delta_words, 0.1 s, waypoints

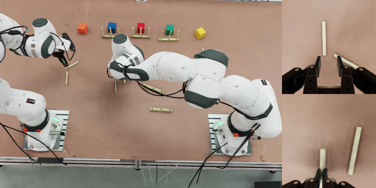R -87 1138 623, -1 100 -2, -98 -1 -17, 8. L -447 1096 686, 0 100 0, 56 0 -83, 35. Camera 1169, 1 91 40, 100 -2 0

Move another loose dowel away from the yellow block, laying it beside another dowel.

R left 5 down 13 away 8 tipaway 1 close 8 L up 1 tipaway 0 open 1
